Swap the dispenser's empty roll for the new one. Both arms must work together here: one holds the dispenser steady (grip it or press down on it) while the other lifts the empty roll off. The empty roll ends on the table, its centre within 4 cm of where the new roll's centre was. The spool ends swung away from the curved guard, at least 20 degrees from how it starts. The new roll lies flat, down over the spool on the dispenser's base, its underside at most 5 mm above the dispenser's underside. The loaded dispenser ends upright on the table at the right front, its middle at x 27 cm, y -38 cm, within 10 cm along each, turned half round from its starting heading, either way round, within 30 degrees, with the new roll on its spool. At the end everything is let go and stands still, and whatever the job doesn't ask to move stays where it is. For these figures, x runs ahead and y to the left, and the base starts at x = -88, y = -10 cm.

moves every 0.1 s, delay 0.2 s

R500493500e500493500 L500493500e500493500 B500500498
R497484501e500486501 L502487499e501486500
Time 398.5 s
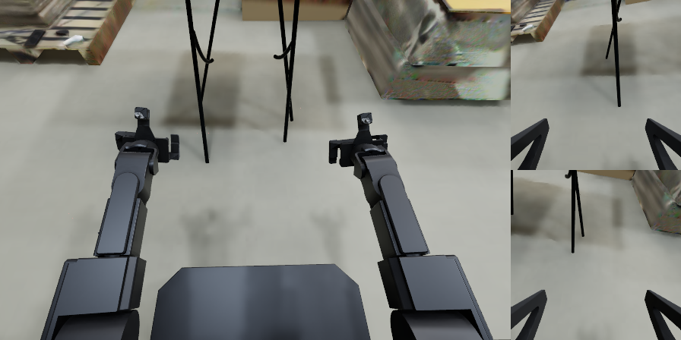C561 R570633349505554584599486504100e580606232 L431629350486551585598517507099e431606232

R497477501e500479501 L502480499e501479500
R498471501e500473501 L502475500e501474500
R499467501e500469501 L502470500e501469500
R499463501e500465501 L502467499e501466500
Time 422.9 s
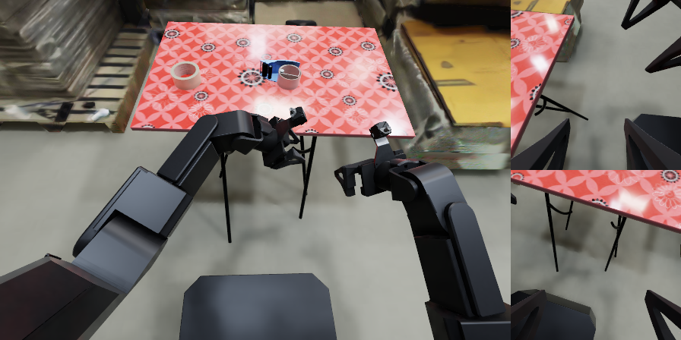C561 R561618317481577561595500530099e591603215 L530617329582557510512500401055e439595270

B520507500
B520507500
B520507500
B520507500
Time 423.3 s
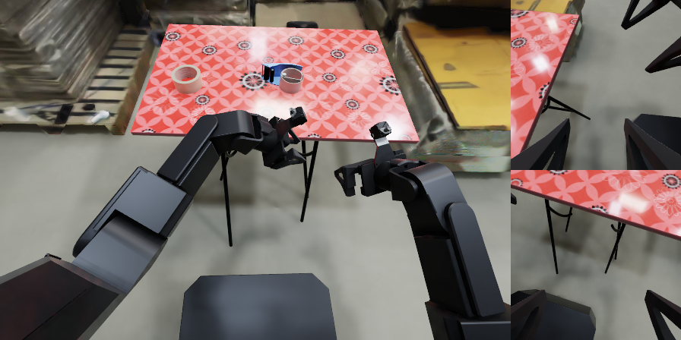C561 R561618317481577561595500530099e591603215 L530617329582557510512500401055e439595270

B520507500
B520507500
B520507500
B520507500
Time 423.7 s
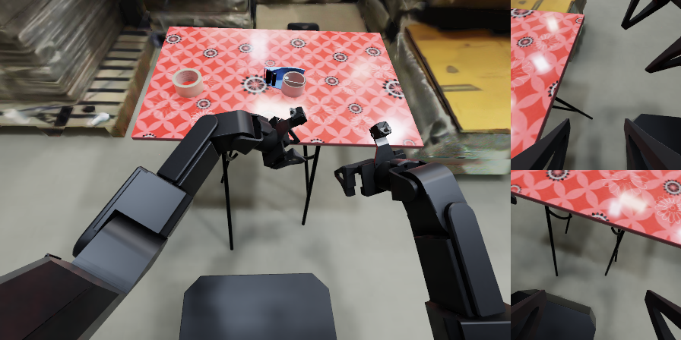C561 R561618317481577561595500530099e591603215 L530617329582557510512500401055e439595270

B519507500
B519508500
B519508500
B520507500
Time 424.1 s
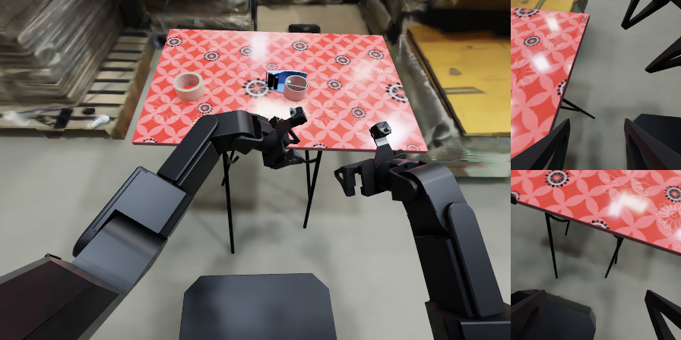C561 R561618317481577561595500530099e591603215 L530617329582557510512500401055e439595270

B520507500
B520507500
B520507500
B520507500
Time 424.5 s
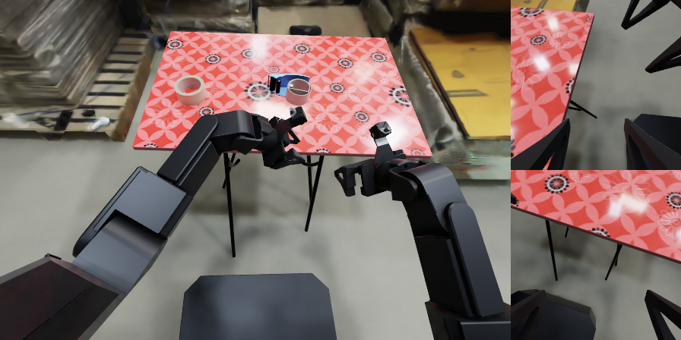C561 R561618317481577561595500530099e591603215 L530617329582557510512500401055e439595270

B520507500
B520507500
B520507500
B520507500
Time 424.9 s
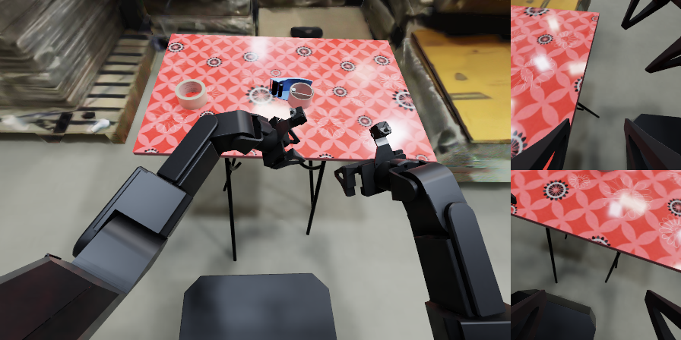C561 R561618317481577561595500530099e591603215 L530617329582557510512500401055e439595270

B520507500
B520507500
B520507500
B519507500
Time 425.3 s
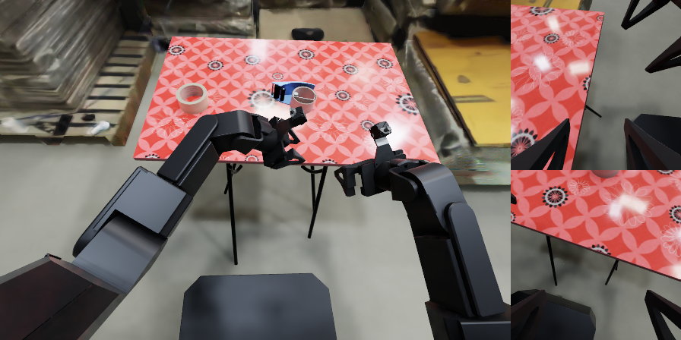C561 R561618317481577561595500530099e591603215 L530617329582557510512500401055e439595270

B519507500
B519507500
B520507500
B520507500
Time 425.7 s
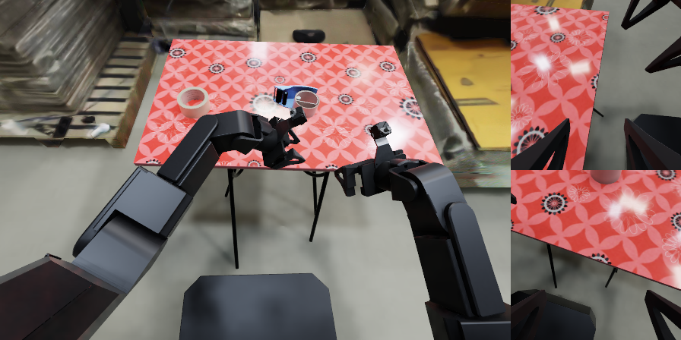C561 R561618317481577561595500530099e591603215 L530617329582557510512500401055e439595270

B520507500
B520507500
B520507500
B520507500
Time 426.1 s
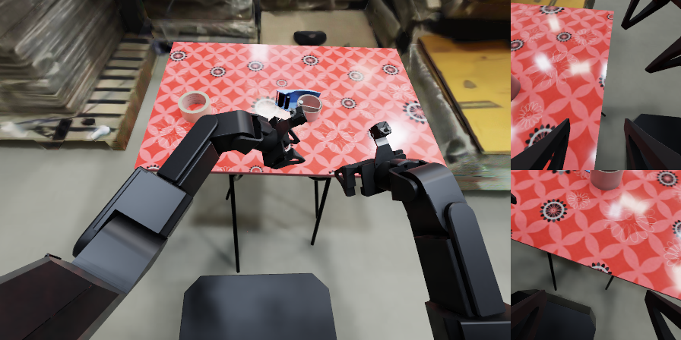C561 R561618317481577561595500530099e591603215 L530617329582557510512500401055e439595270

B520507500
B520507500
B520507500
B520507500
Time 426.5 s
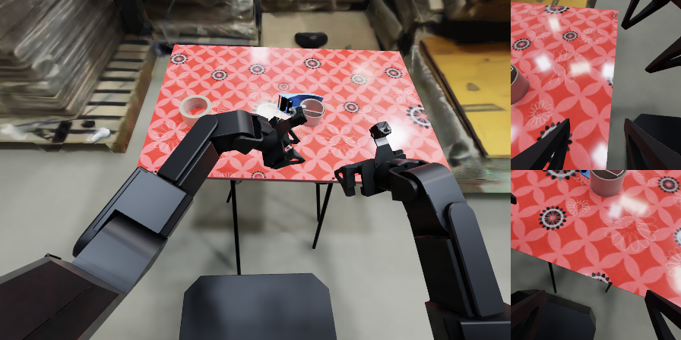C561 R561618317481577561595500530099e591603215 L530617329582557510512500401055e439595270

B519507500
B519507500
B519507500
B520507500
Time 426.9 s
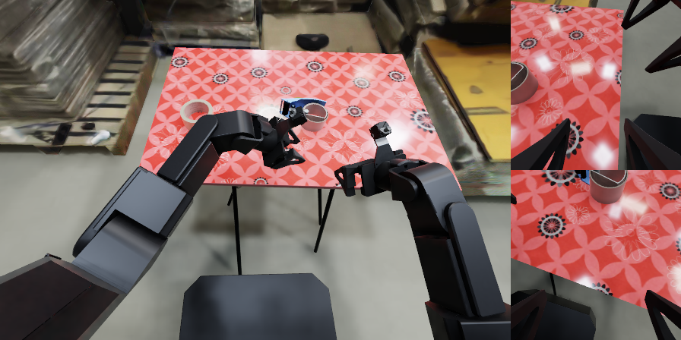C561 R561618317481577561595500530099e591603215 L530617329582557510512500401055e439595270

B520507500
B520507500
B520507500
B520507500
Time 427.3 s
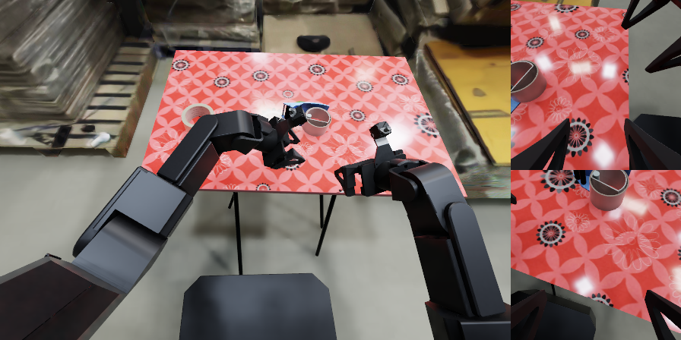C561 R561618317481577561595500530099e591603215 L530617329582557510512500401055e439595270

B520507500
B520507500
B520507500
B520507500
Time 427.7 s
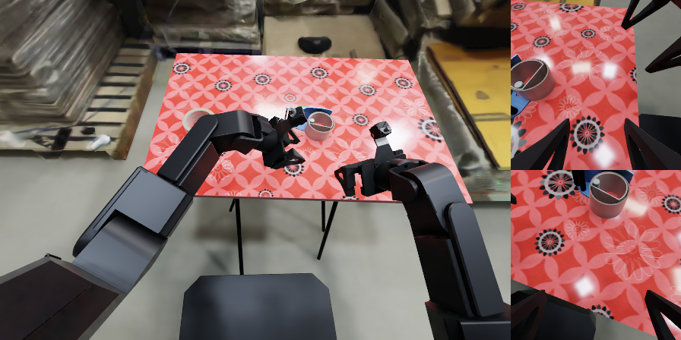C561 R561618317481577561595500530099e591603215 L530617329582557510512500401055e439595270

B519507500
B519507500
B519507500
B520507500
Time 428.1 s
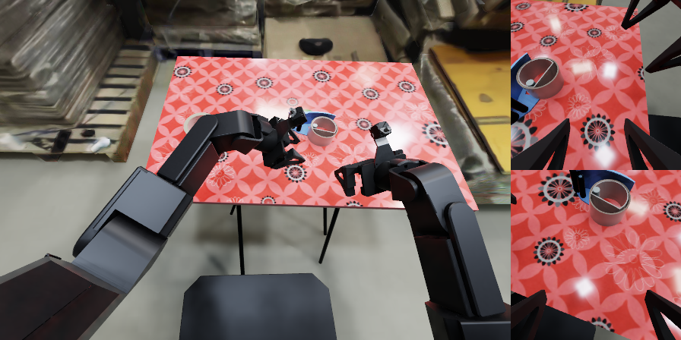C561 R561618317481577561595500530099e591603215 L530617329582557510512500401055e439595270

B520507500
B520508500
B520508500
B520507500
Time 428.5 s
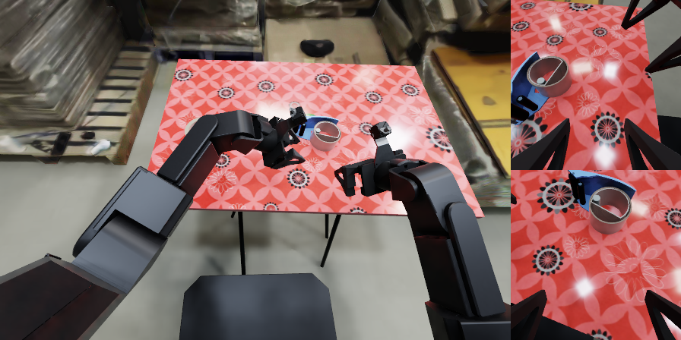C561 R561618317481577561595500530099e591603215 L530617329582557510512500401055e439595270

B520507500
B520507500
B520507500
B520507500
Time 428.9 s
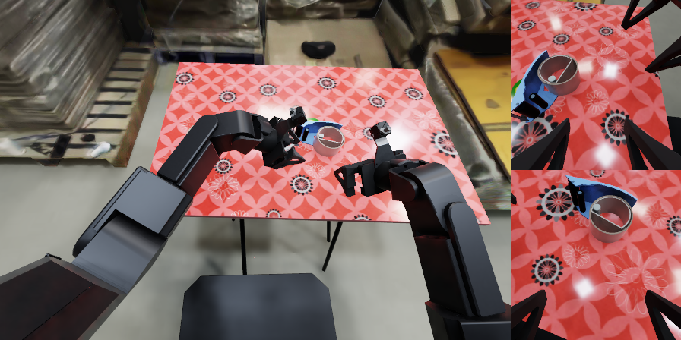C561 R561618317481577561595500530099e591603215 L530617329582557510512500401055e439595270

B520507500
B520507500
B519507500
B519507500
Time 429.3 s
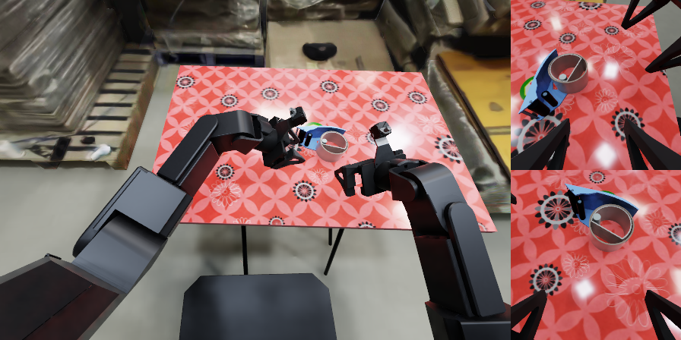C561 R561618317481577561595500530099e591603215 L530617329582557510512500401055e439595270

B519507500
B520507500
B520507500
B520507500
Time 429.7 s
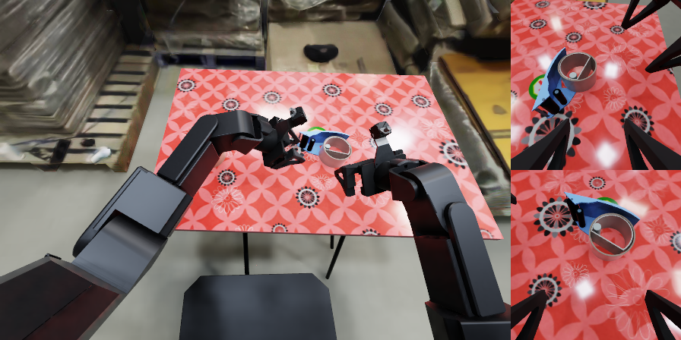C561 R561618317481577561595500530099e591603215 L530617329582557510512500401055e439595270

B520507499
B520507500
B520507500
B520507500
